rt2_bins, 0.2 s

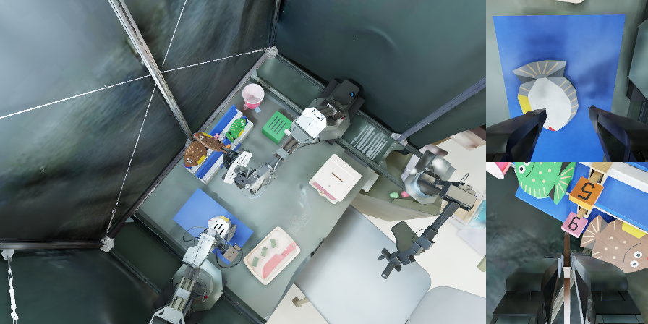R 231 -24 218, 78 -33 -53, 2 86 -51, 7. L 65 256 132, 1 -9 -100, -1 100 -9, 51. Camera -40 195 1511, 14 -17 -97, -78 -62 -1

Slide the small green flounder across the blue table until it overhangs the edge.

0 134 118 130 147 136 107 255 128 128 128 128 128 128 40
